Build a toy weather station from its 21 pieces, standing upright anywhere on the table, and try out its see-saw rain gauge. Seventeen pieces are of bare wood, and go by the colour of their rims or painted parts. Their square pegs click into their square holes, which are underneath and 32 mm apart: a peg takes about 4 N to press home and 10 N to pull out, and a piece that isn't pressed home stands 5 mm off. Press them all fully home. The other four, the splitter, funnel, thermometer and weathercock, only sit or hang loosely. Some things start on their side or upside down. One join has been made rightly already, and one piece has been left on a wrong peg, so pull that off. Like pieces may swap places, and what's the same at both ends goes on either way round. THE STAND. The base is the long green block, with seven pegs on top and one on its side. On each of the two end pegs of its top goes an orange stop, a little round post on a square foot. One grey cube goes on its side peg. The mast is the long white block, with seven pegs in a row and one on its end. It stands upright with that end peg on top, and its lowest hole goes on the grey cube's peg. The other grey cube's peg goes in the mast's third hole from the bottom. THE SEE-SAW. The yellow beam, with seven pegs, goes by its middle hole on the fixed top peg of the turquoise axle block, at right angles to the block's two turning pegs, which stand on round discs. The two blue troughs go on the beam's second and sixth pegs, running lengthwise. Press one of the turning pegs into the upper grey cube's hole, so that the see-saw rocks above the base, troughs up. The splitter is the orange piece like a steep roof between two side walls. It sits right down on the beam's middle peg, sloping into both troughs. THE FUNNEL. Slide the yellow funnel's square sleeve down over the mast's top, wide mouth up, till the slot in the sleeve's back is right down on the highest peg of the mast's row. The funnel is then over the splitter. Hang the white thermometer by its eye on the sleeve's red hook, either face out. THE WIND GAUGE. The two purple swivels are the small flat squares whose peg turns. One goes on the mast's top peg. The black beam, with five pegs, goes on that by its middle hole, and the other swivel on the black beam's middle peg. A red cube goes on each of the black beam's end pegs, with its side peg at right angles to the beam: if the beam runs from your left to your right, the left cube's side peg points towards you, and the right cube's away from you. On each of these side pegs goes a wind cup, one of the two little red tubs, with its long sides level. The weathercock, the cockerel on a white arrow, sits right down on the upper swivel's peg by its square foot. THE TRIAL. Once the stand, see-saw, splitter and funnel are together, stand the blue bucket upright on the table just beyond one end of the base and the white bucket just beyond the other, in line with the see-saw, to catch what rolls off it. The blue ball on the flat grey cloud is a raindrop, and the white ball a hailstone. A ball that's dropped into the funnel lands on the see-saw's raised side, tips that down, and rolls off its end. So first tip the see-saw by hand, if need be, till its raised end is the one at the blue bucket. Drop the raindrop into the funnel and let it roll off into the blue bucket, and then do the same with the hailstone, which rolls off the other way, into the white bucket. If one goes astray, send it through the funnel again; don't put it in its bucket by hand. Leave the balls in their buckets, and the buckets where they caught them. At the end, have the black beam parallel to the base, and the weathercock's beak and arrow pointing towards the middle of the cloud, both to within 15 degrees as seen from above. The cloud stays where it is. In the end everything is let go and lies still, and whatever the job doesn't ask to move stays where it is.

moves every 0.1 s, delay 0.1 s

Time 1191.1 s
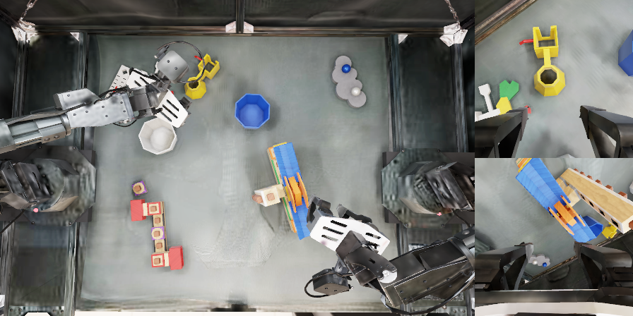C584 R547666244484589542586533462057 L468695310532586539424499565056

R511488504480523516500 L508512519500495499500
R511488504480523516500 L507509512
R511489504480523516500 L505503506
R511489504480523516500 L503499503
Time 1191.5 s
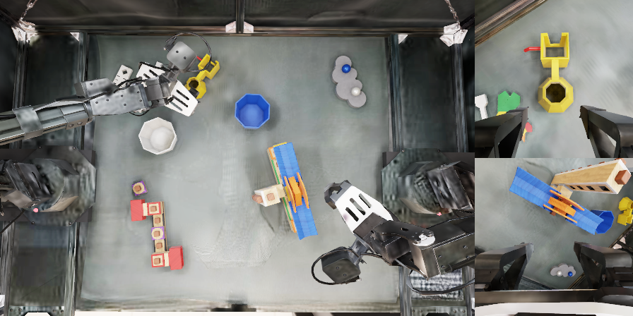C584 R551661246476594526564535432057 L471701316529587540421499561056

R511489504480523516500 L501495502
R511488504479523516500 L501495501
R510489503480522515500 L501494501
R509489503481521515500 L501494502
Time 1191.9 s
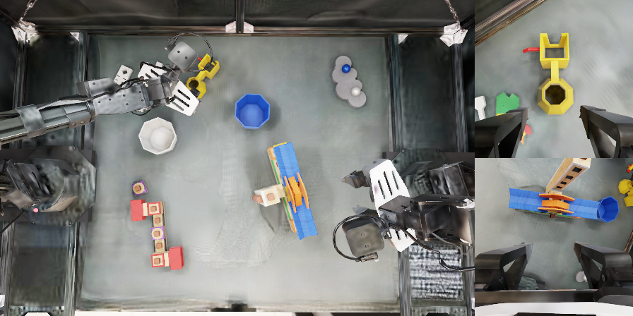C584 R555656248463592512534525410057 L471702316530587540421499561056

R507491502483518513500 L501495501
R506492502484516512500 L500495500
R504494502487513510500 L500495500
R503494501489511509500 L500497500
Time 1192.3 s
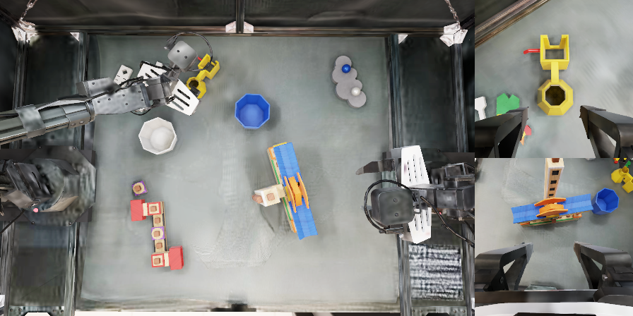C584 R559653250451587504512511401057 L471701316530587540420499561056

R501496500491508507500
R500497500493506505500
R499500499495504503500
R498500498498502501500
